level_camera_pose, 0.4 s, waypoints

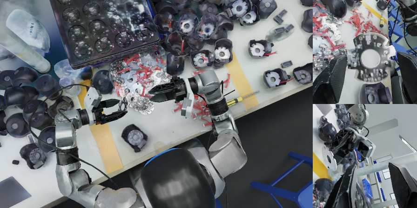R -11 724 151, -97 -4 -26, -4 -94 33, 36. L -116 816 132, 89 34 31, 46 -56 -69, 57. Camera 958, 0 99 17, 100 0 0
R497681288403496474496406533036 L471704283589534531546444431057

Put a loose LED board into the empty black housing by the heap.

R497681288404496474496406533037 L478690280591479537504418443050
